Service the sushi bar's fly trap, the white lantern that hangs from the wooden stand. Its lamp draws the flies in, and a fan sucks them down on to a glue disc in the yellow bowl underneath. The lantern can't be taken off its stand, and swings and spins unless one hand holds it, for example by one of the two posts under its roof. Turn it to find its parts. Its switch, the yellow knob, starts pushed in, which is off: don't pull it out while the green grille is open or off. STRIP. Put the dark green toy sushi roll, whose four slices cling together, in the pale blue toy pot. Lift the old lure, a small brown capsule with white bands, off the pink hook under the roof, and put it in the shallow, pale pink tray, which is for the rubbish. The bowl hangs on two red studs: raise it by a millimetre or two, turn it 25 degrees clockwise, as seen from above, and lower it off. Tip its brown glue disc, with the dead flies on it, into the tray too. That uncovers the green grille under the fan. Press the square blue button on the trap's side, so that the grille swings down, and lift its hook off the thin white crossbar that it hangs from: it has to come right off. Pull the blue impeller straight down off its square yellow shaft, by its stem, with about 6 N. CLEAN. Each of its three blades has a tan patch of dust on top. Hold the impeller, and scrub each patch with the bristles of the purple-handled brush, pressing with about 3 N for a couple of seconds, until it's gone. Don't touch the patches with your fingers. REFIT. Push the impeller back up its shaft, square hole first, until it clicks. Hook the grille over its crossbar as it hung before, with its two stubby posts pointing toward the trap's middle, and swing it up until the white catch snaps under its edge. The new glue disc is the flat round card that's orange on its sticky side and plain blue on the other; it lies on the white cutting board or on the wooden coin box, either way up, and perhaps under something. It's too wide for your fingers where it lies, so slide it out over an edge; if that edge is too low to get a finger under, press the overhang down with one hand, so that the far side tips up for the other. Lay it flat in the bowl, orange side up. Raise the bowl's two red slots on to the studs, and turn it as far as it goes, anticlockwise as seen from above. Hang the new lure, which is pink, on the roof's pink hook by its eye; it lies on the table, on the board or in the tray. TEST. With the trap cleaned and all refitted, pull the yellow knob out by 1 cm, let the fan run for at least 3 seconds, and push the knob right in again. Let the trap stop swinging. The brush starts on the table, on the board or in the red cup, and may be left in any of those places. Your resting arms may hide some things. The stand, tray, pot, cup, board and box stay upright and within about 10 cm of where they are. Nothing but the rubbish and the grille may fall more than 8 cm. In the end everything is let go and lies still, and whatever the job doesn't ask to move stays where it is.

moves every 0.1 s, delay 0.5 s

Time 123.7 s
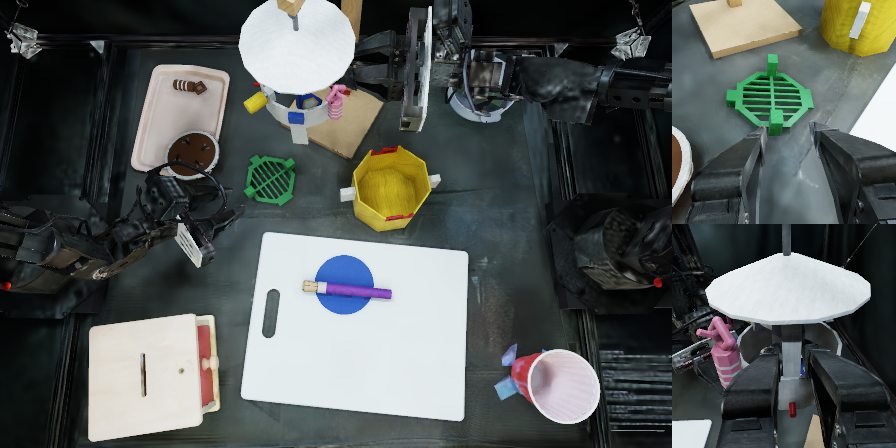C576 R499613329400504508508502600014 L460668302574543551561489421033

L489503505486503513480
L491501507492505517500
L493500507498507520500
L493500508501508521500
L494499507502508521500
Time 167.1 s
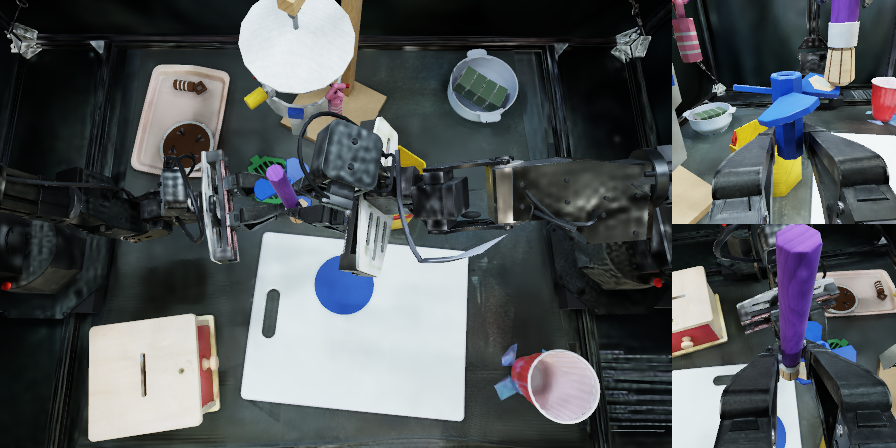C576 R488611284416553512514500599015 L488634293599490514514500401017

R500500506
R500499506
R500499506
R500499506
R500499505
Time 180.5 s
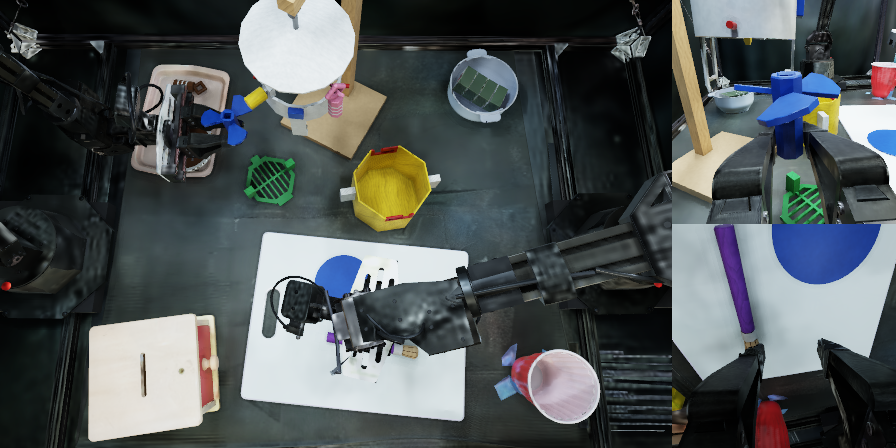C576 R519658255515599503521494598040 L465647324599485499499498400017

R496483533504501524500 L502499500
R496482534504500524500 L501498500
R496482534504500524500 L501498500
R496482534504500524500 L501498500
R497482534503499524500 L501498499
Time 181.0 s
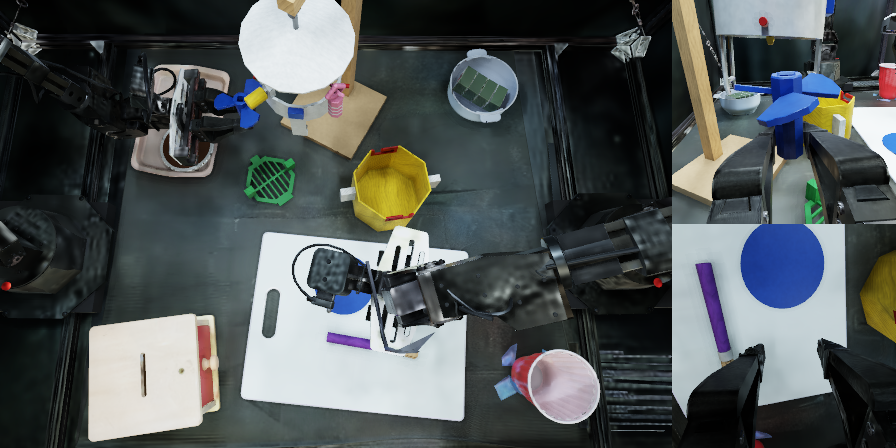C576 R518652265484598510523494597040 L469647330599485498498497400017

R498482535503499524500 L501498499
R498482536503500524500
R498481537503499523500
R498480537503498523500
R498479539503499523500
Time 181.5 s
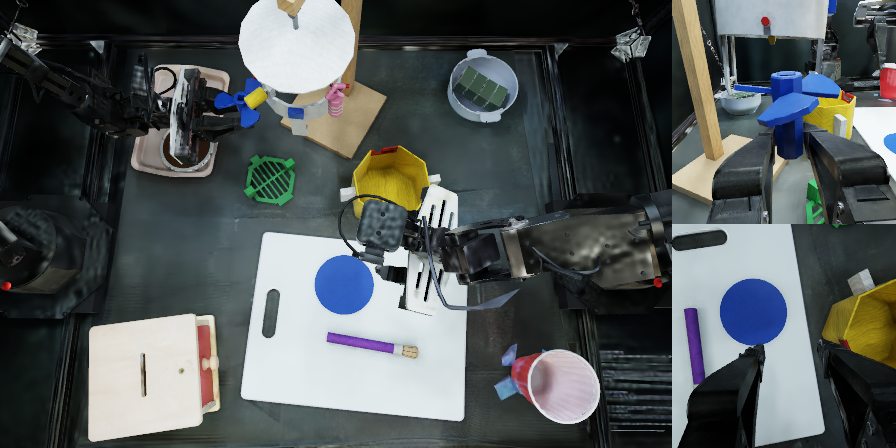C576 R517644278450586513522498597040 L470647330599485498498497400017

R499479539503499522500
R499488527502500514500
R499488527503500514500
R499485530505499516500
R500488528503501514500
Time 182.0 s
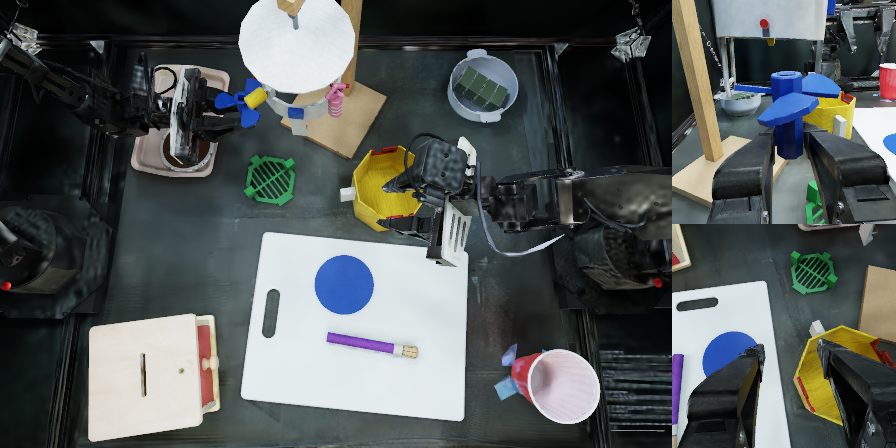C576 R517635292422561514520502598040 L470646330599485498498497400017

R501487532502501513500
R500485532503499515500
R500488533502499513500
R501490530501498511500
R499491527501497510500
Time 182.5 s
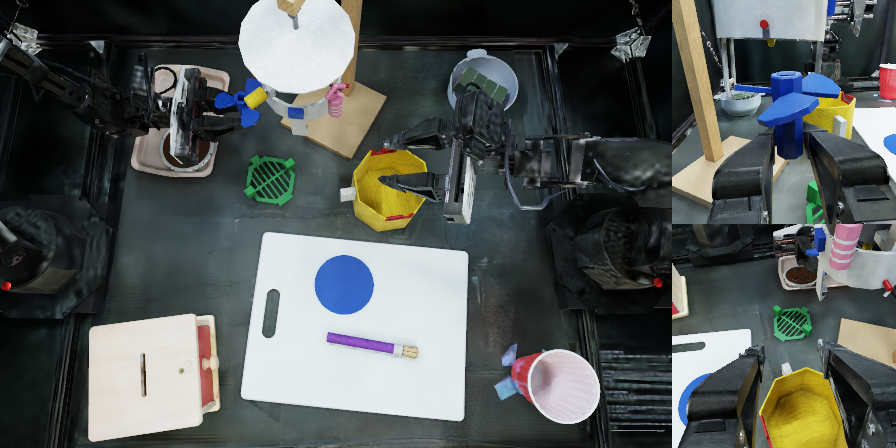C576 R516626305409538515517502598040 L470646330599485498498497400017

R499488528501496511500
R498486528501497510500
R498489523501498508500
R492492517500498506500
R489494514500498504500
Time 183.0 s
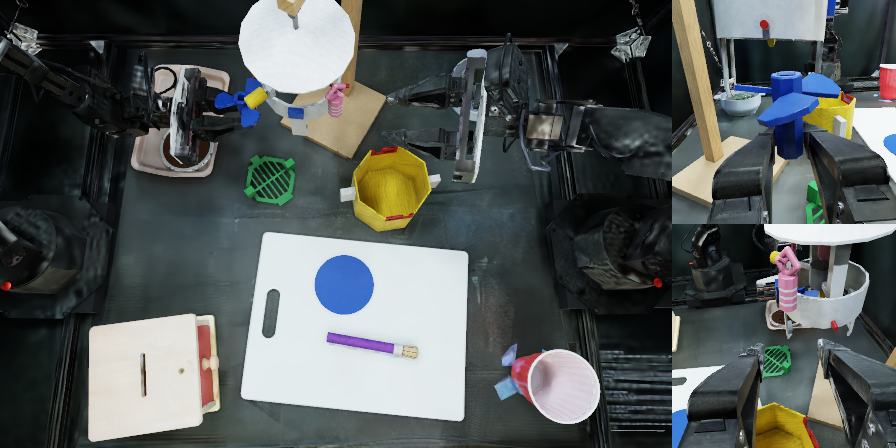C576 R516619316403518514515500599040 L470646330599485498498497400017

R488495513500499503500
R490496513499499503500
R491497513499500503500
R492497513499500503500
R492497512
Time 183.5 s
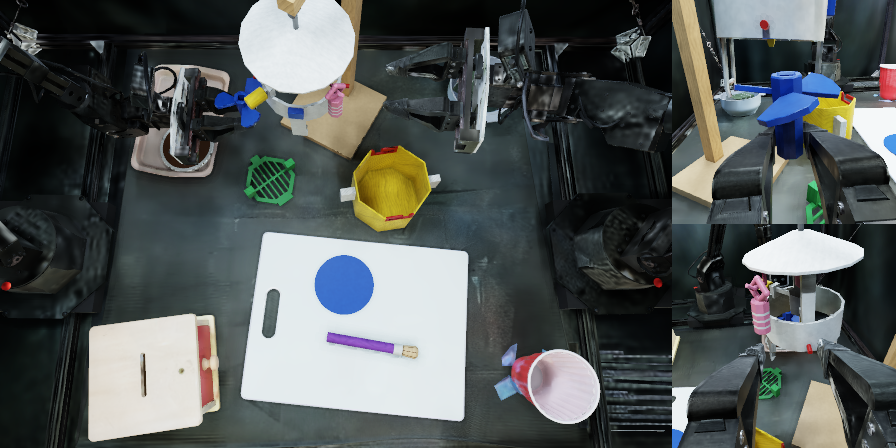C576 R515615324401507510510500600040 L470646330599485498498497400017

R492497512500500503500
R495498511
R497498509
R499498509
R499499509
